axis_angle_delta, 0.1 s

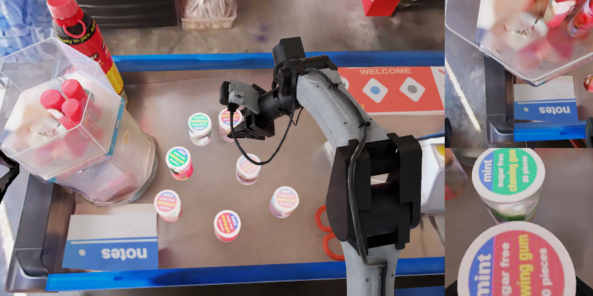R 472 -56 56, 0 70 -71, 100 -2 -2, 51. L 272 291 316, 47 0 -88, -1 -100 -1, 98. Camera 118 -27 711, 41 -1 -91, -1 -100 0

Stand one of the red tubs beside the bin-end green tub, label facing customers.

right position: 0.1 0.5 0.6; rotation: 0.92 -0.17 0.36 2.8; gripper: 4.5
left position: 0.0 0.0 0.0
